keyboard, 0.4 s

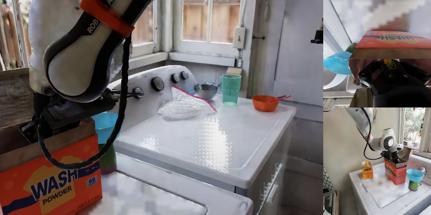R -248 311 572, -22 96 19, -66 0 -75, 21. Camera 462, 0 34 94, 100 0 0

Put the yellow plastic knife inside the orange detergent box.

> x18
